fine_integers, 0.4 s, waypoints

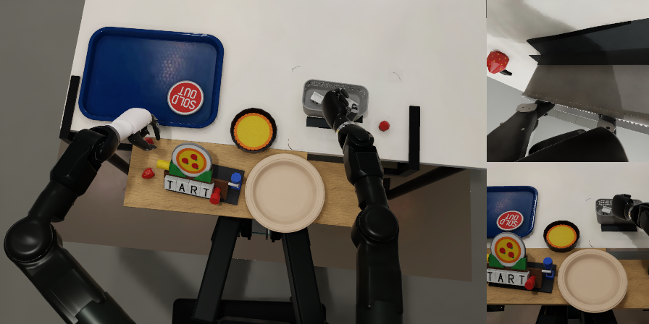R 692 -197 49, 60 -54 -59, 47 84 -28, 42, tips 0 96 184, 1 150 181, -8 100 123, -30 101 120, -51 110 120. L 498 314 136, -27 -48 -83, 96 -8 -27, 21, tips 12 111 183, 12 148 184, 14 106 127, 37 110 123, 59 116 121. Camera 226 54 1233, 22 2 -98, 9 -100 0
69232,-19733,4905,4208,22257,-5926,4176,-43,9595,18350,68,15037,18116,-794,10034,12344,-2976,10088,12009,-5129,11000,11997,49850,31359,13602,20317,20169,-8357,2115,1183,11114,18289,1166,14786,18428,1441,10573,12709,3684,11023,12310,5890,11597,12074

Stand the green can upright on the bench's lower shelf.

66783,-21419,9043,6107,23079,-4927,7100,-76,8749,18540,78,16298,18065,-794,10034,12344,-2974,10089,11999,-5129,11000,11997,49829,31338,13589,20319,20163,-8369,2500,1181,11134,18281,1164,14757,18423,1441,10573,12709,3682,11023,12303,5889,11597,12070
